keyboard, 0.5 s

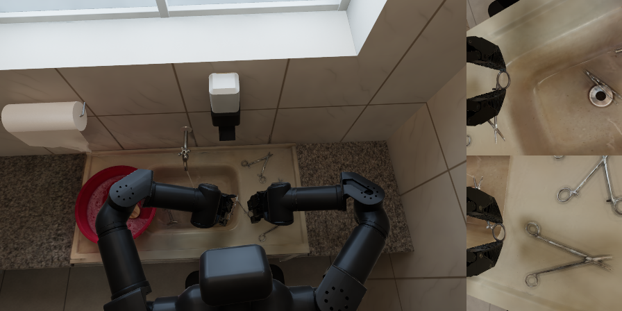R 59 1279 264, -22 98 -3, 18 1 -98, 30. L -39 1274 253, 13 99 -5, 32 0 95, 32. Camera 1346, -1 92 38, 100 1 0

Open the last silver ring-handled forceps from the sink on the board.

R> x30 L> r1 s1 z11
